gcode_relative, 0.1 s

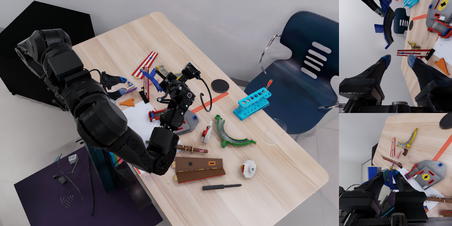R 320 32 241, 27 77 -57, 43 -63 -65, 8. L 193 129 205, 98 -12 -17, -18 -7 -98, 41. Camera -98 -572 1094, 33 47 -82, 83 -56 1

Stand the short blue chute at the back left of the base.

T1 G91 G1 X-4.8 Y5.7 Z-7.7 A0.6 B2.9 C-0.4 S0.0
T2 G91 G1 X-0.9 Y0.0 Z-0.6 A0.1 B0.2 C0.0 S41.9
